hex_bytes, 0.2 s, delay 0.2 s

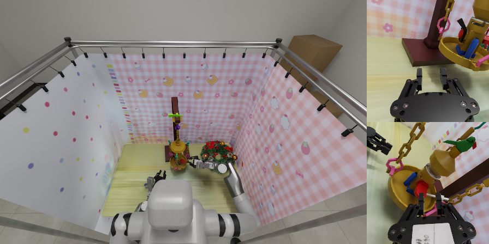R 51 996 546, -90 25 34, 13 -61 78, 19. L -154 1086 492, 27 2 96, 93 -25 -26, 30. Camera 1173, 1 72 69, 100 -1 0

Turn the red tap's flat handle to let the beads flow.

7DF7E28117F5811628BA0800800800800800800900
